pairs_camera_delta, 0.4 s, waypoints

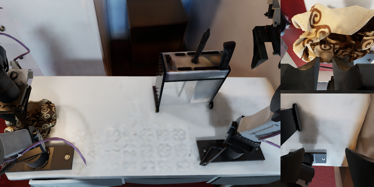R 396 -94 616, -5 27 96, 100 -3 6, 87. L -381 83 622, -7 56 83, 100 0 9, 24. Camera 653, 3 -57 -82

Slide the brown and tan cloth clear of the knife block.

R: position x=+0 y=+0 z=+0 rotation rx=-0.1 ry=-0.1 rz=+0.0 grip=+1 | L: position x=+20 y=-27 z=+17 rotation rx=-1.2 ry=+0.6 rz=-0.4 grip=-24
